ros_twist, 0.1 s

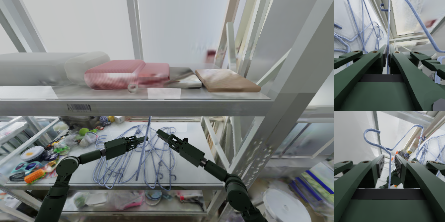R 505 29 223, 59 80 13, 33 -9 -94, 26. L 576 126 113, 58 -79 -21, -1 -26 97, 4. Base. Camera 107 0 622, 83 0 -55, 0 -100 0

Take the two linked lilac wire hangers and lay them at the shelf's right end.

right_twist: {linear: {x: -0.025, y: 0.040, z: 0.019}, angular: {x: 0.39, y: 0.07, z: 0.08}}
right_gripper: {position: 0.026}
left_twist: {linear: {x: -0.036, y: -0.095, z: 0.034}, angular: {x: -0.80, y: -0.04, z: -0.05}}
left_gripper: {position: 0.000}
cmd_vel: {linear: {x: 0.000, y: 0.000}, angular: {z: 0.00}}
